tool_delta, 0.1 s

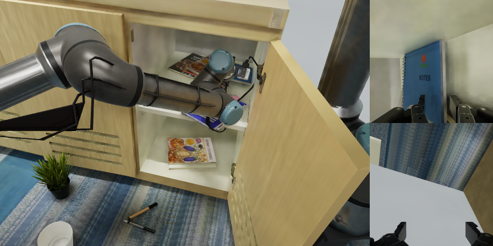R 764 136 783, -3 88 47, -100 1 -9, 88. L 224 534 991, 28 59 76, -21 81 -55, 40. Camera 1006, 4 63 78, 100 -6 0

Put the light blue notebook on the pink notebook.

L498500506500500500499
